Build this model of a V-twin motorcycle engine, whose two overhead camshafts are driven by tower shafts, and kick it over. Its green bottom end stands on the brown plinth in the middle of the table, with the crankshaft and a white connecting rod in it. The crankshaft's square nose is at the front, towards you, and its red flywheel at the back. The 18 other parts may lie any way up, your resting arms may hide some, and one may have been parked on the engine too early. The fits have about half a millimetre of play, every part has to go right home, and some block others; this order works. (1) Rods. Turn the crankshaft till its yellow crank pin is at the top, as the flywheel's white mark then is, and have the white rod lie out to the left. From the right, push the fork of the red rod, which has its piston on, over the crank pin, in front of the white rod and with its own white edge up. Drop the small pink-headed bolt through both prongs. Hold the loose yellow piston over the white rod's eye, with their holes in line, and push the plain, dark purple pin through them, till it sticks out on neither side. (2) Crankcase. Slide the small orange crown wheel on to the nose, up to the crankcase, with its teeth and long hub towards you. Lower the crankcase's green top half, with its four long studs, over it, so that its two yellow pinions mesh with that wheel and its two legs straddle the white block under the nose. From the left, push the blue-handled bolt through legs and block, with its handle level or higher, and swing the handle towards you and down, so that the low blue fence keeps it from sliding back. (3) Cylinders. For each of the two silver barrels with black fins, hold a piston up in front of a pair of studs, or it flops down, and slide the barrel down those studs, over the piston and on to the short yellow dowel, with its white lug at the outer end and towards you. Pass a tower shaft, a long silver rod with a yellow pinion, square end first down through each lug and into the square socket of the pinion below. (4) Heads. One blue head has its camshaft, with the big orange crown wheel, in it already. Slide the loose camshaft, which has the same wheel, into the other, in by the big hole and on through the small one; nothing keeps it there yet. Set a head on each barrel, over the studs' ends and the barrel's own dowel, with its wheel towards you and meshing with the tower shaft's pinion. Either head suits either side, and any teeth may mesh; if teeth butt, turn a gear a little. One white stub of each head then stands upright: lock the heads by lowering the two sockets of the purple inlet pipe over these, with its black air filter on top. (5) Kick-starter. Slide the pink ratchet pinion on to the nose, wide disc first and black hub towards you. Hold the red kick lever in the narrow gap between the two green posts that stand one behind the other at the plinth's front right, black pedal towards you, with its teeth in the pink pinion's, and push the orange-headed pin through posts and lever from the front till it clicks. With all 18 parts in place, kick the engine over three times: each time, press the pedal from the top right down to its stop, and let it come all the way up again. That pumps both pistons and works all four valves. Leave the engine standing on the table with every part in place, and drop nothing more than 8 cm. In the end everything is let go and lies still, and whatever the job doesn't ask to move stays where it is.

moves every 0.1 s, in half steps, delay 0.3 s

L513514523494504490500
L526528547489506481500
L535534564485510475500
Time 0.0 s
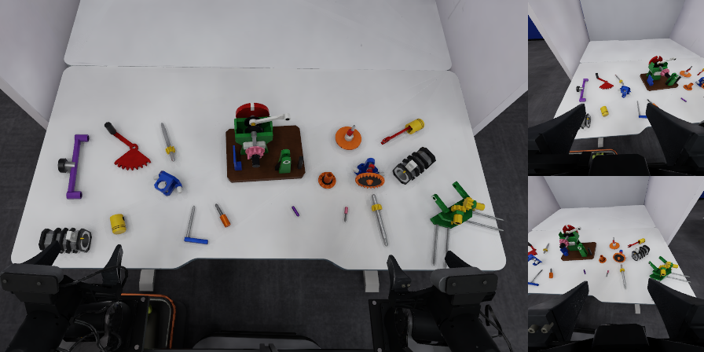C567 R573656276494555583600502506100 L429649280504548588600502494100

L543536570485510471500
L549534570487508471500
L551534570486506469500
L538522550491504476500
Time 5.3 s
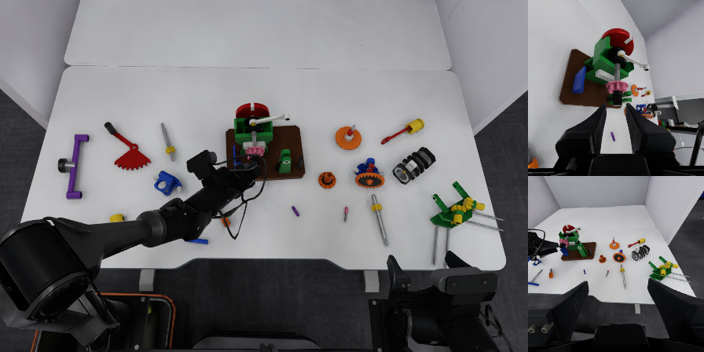C567 R573656276494555583600502506100 L498682333550554568570429505031

L507506514
L505506512
L505506514
L503506516
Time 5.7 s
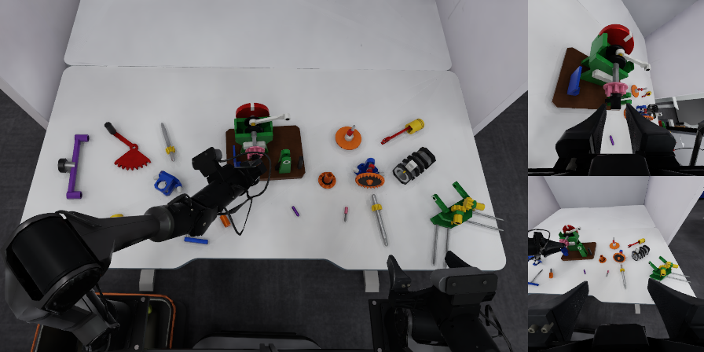C567 R573656276494555583600502506100 L500683335550554568570429505031

L501504512
L498502508
L496502506
L496500504
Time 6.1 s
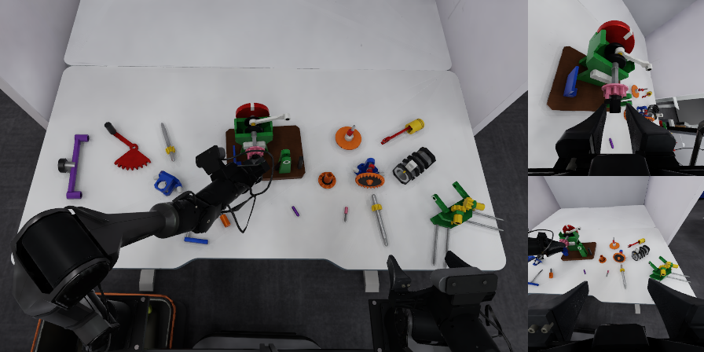C567 R573656276494555583600502506100 L501684337550554568570429505031

L496500504
L496500504
L496500504
hold
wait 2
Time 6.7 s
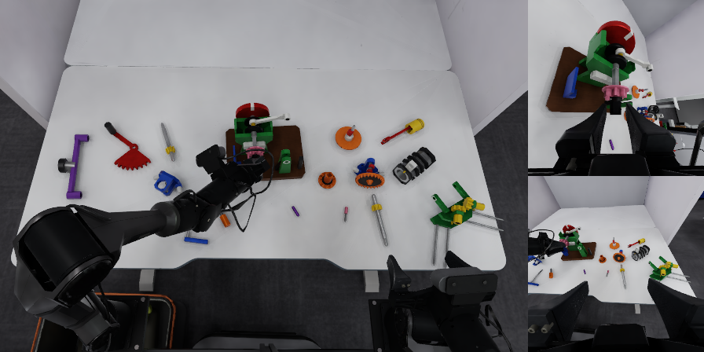C567 R573656276494555583600502506100 L501684337550554568570429505031

hold
L500500500500500500469
L500500500500500500469
L500500500500500500483
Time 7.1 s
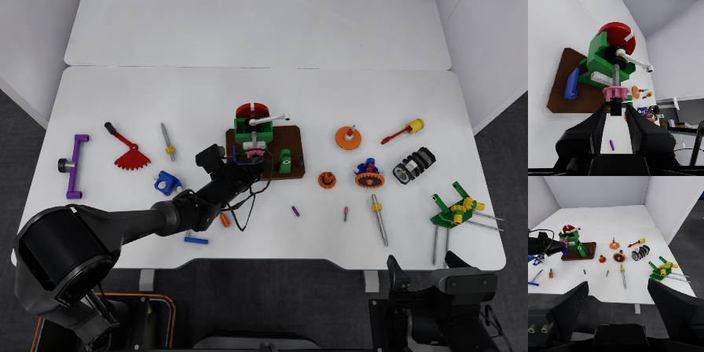C567 R573656276494555583600502506100 L501684337550554568570429505031

L500500500500500500484
L500500500500500500484
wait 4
L500500496
L502500494
L502500492
L502500490
L501500488
L501502484
L501502480
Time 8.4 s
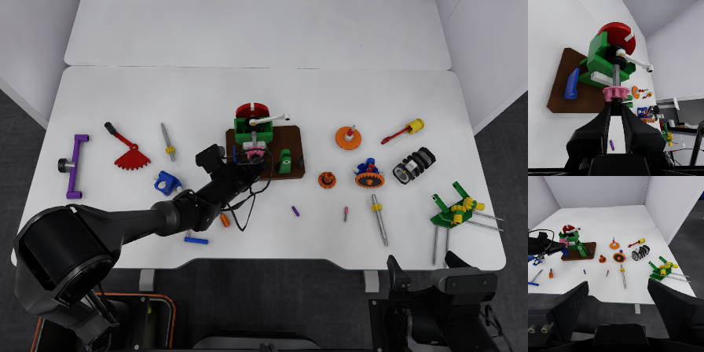C567 R573656276494555583600502506100 L501684337550554568570429505017

L501502474
L501502474
L501502472
L501502472
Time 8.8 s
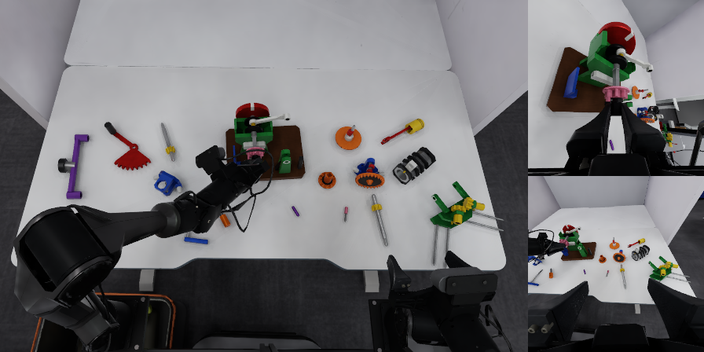C567 R573656276494555583600502506100 L501684336549553569570428506017

L501502474
L501502474
L501502472
L501502472
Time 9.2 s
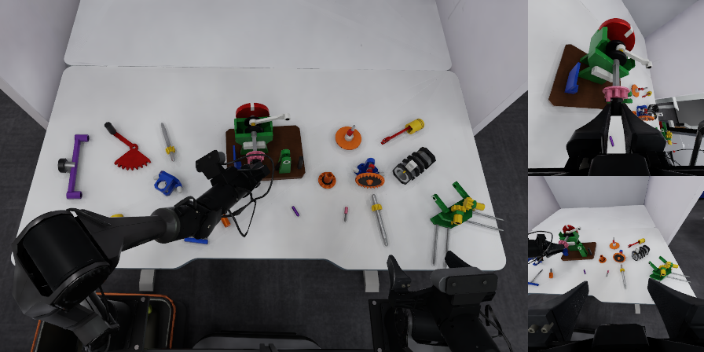C567 R573656276494555583600502506100 L501684334549553569570428505017

L501502474
L501502476
L499502480
L497500486
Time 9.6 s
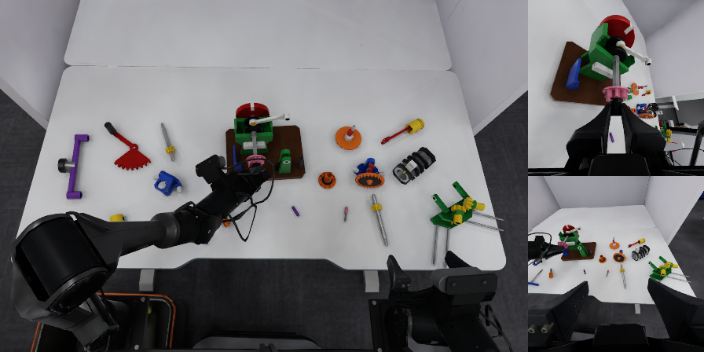C567 R573656276494555583600502506100 L501684331549553569569428506017

L498498490
L498498490
L498498490
L498498490
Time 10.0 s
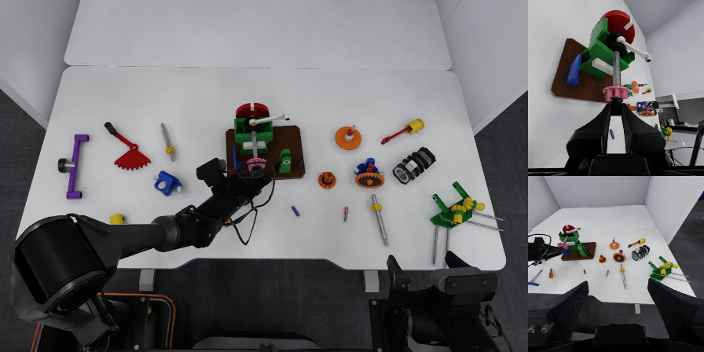C567 R573656276494555583600502506100 L502685330550554568570429505017

L498500494
L498500496
hold
hold
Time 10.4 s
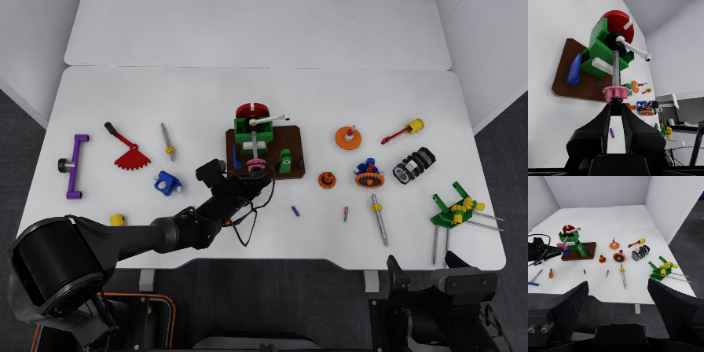C567 R573656276494555583600502506100 L502684329550554568570429505017

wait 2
L502500490492496498490
L501502482486494497490
L499504478472488495490
L497508480462484492490
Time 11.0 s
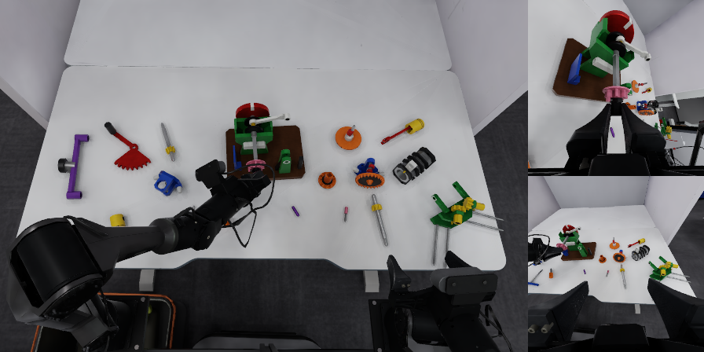C567 R573656276494555583600502506100 L501684329550554568570429505017

L501512482453484488490
L505512482451486486490
L505512484451488484490
L505510484451490484490
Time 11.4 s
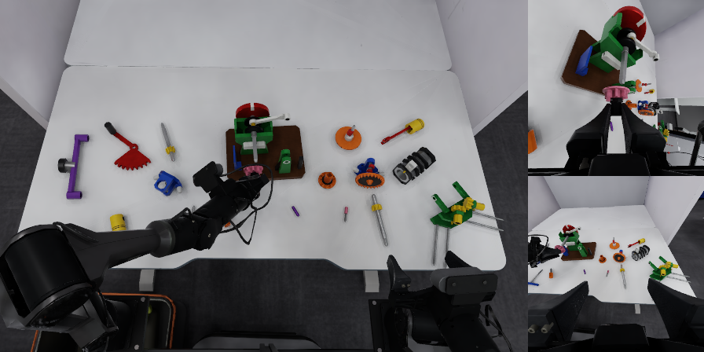C567 R573656276494555583600502506100 L500685325546563562566429524017

L505510484451490484490
L505510484453492484490
L505510482453492486490
L505510482451492484490
